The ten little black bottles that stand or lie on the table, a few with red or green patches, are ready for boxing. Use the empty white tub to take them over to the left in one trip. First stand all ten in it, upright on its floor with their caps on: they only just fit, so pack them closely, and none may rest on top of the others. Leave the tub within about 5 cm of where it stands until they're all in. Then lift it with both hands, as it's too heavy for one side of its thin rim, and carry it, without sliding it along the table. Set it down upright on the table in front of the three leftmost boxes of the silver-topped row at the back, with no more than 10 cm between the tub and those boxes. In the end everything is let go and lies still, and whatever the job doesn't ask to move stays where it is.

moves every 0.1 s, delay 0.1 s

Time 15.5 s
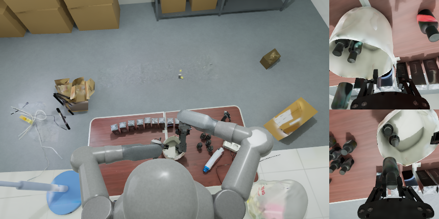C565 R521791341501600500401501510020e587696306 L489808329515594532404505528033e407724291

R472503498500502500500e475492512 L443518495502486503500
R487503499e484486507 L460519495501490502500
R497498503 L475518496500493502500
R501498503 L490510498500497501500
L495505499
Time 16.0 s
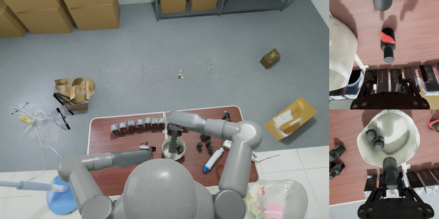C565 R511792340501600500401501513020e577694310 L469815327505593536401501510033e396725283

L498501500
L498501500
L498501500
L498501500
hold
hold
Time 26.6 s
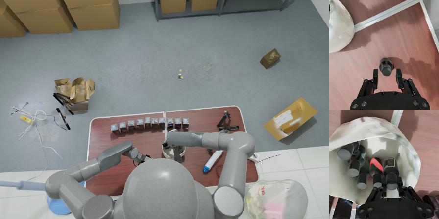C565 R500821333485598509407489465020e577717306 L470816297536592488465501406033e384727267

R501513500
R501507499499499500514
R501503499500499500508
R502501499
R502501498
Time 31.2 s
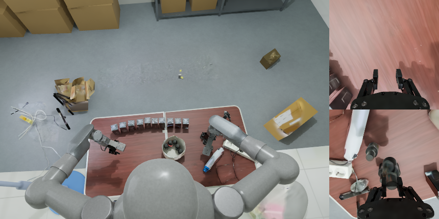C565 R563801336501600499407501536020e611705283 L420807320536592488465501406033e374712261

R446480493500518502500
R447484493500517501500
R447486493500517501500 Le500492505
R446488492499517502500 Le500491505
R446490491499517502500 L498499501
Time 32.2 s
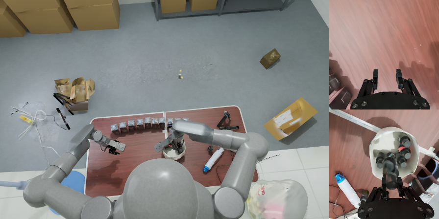C565 R507791325496600498456500590020e586708304 L420807319536592488465501406033e374709262

R473503495499508501500e479499511 Le501493504
R487501498500504501500e490494506 Le501494504
R498498503
hold
hold
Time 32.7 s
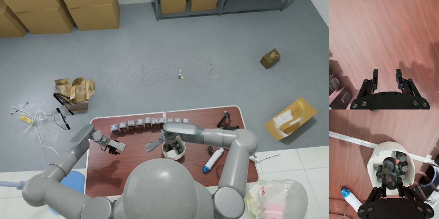C565 R501792323495600497463501593020e579710308 L420807319537592488466501406033e374708262

hold
hold
hold
hold
hold
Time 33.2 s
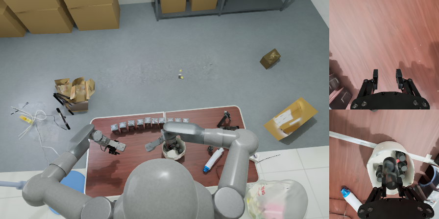C565 R501791323495600498463500593020e579710307 L420807319536592488465501406033e374708263

R501509498500497501500
R503517497500494503500
R504532495499496502500
R503542496
R501542495e492517498
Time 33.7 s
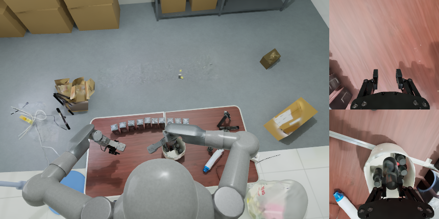C565 R502802324492600499458498591020e580714306 L420807319536592488465501406033e374708263

R500536495e491515498
R497531499
R494531499 Le501494504
R491528500 Le501493505
R491527500 L499499501
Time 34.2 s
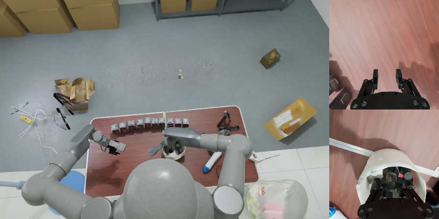C565 R500818324493600498458499591020e576721305 L420807319536592488465501406033e374707263

R493520499 L507501497502503502500
R497513497 L513503493503507503500
R499506498499500500514 L523505488506513505500
R499503498499500500508 L529506485508516507500
R499502498 L536506480508519508500
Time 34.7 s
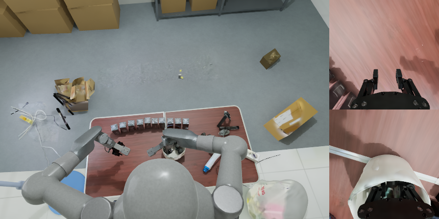C565 R499823324493600498458499591029e572725304 L429809316527596491451505413033e375707266

R499501497 L537507480509519509500
R500491498 L539507479509520508500
R501481498 L538507478509520508500
R511468506501500500506 L538507478509520508500
R521462510501499499506 L537508477508521508500
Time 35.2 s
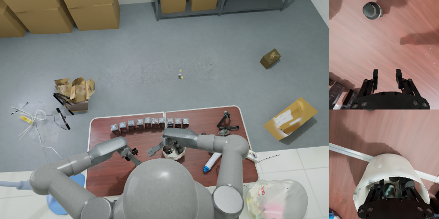C565 R500817323493600496457500590030e576722304 L448812309509600502424508436033e382709275

R540475519 L537508477508521509500
R553490525501498499500e534486488 L536508477509520509500
R562500525501499497500 L533508478507519508500
R560502525501500497500 L527508480506517508500
R561504524501499497500 L517505487505512505500
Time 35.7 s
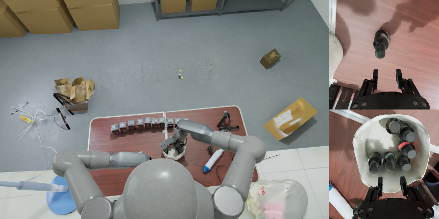C565 R524811335496600497454500589034e590714301 L466815301497599517407503464033e397713289

R561506525501499497500 L509504490502508503500
R561507524 L500503496501504503500e516489512
R561507524501499498500 L496503499501502502500e513485511
R558508522501499497500 L493501503
R553509520501500497500 L493501501
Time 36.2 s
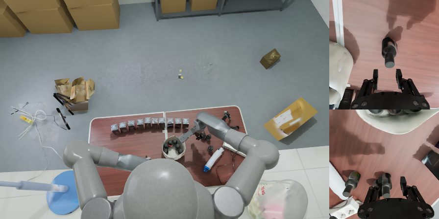C565 R551814346499600499451501587034e598710296 L470816298497598519405502470033e405712294

R538507515 L493502500
R526505510 L493502499
R512504504 L496501500e505492504
R505502500 L498501500e505493504
R501501498 L498500502
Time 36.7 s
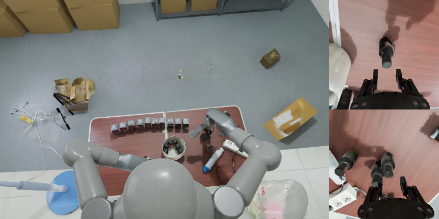C565 R565816353501600500452501587034e600710294 L469816298495598519404501471033e406711295

R501501499
hold
hold
hold
hold
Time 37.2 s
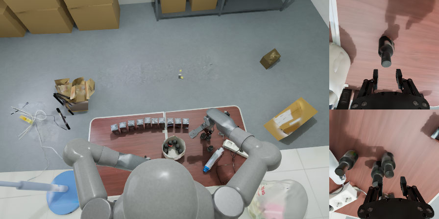C565 R565816353501600500452501587034e600710294 L468816299495598519404501471033e406710296

hold
hold
L501506499
L501512499
L500516499
L500517500
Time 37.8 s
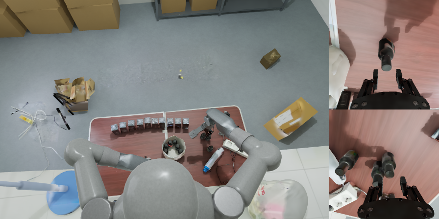C565 R565817353501600499451501587034e600710294 L469820298495598519404501470033e407712296

L500515500
L500512499
L501506500500500500494
L501502500500500500494
L501500500500501500487
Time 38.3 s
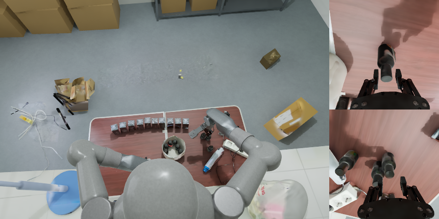C565 R565817353501600499451501587034e600710294 L468825298495598519405501470029e408715295

L501499500500501500487
L501499501500500500487
L501499501500500500488
L502489502500501500494
L503479502500501500494
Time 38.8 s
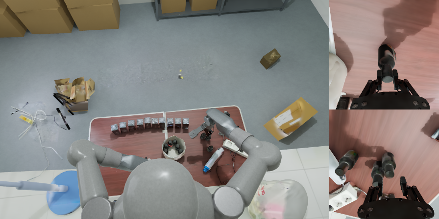C565 R565817353501600499451501587034e600710294 L469823298495598519404500471020e409713296

L511467507499510500494
L518460510498518500504
L526456517499522499500
L530457518498523500500
L534460521498523500500
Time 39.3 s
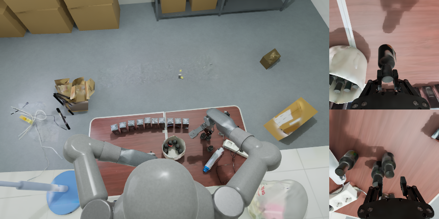C565 R565817353501600499451501587034e600710294 L478805303500599514400499503020e412700299

L537463523498523499500
L539467524498523499500e528469508
L541470525499523500500e533473507
L541480525499521500500
L541489522498519500500
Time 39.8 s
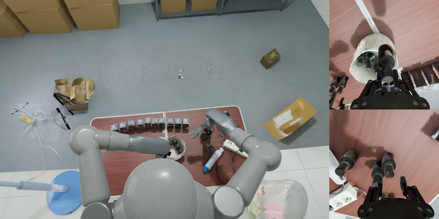C565 R565817353501600499451501587034e600710294 L496791313505599509409501541020e422689303

L529500516499514500500
L519507510500510499500e513518502
L507507503499505500500e503516501
L503503499
hold
